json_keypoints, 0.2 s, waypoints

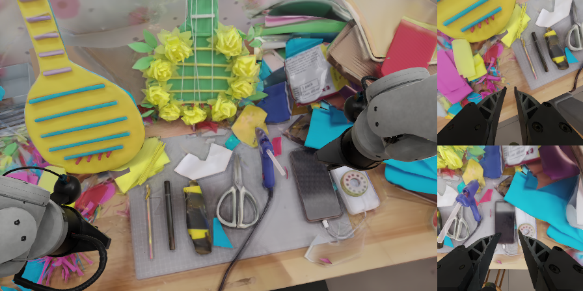R 331 -258 131, 14 1 -99, 0 -100 -1, 39. L 284 221 130, 13 -6 -99, -42 -91 0, 20. Camera 110 16 824, 39 -7 -92, -19 -98 0
{"right": {"points": [314.3, -259.5, 249.3, 331.0, -228.7, 130.8, 331.0, -288.0, 130.2]}, "left": {"points": [268.9, 228.1, 249.1, 275.5, 202.4, 130.3, 292.6, 238.8, 130.2]}}

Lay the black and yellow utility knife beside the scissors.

{"done": true}
